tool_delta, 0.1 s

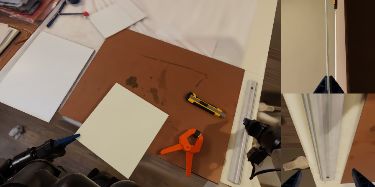R 451 670 174, 21 83 52, -92 -2 39, 63. L -233 715 129, 88 -4 47, 4 100 1, 2. Camera 744, 2 92 40, 100 -2 0

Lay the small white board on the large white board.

R500500500500500500501 L503488495502500499498
